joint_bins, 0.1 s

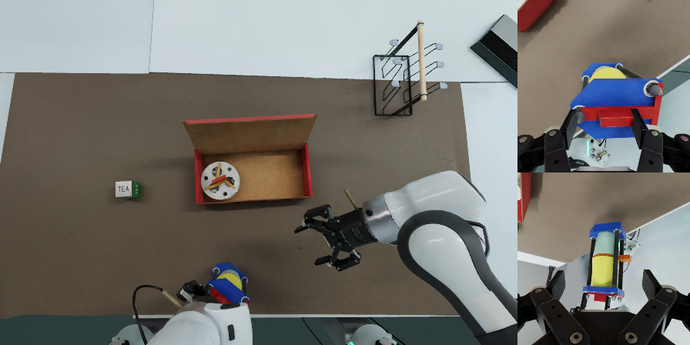R joints 50 -13 -35 -130 45 102 53, 374 -118 242, -37 70 -62, -83 -54 -11, 87. L joints 8 -45 -47 -131 -34 96 16, 262 87 258, -3 -5 -100, -60 -80 6, 65. Camera 458 11 882, 15 -2 -99, 1 -100 2

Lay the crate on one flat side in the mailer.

128 132 128 128 134 126 125 254 130 131 128 132 130 126 130 71
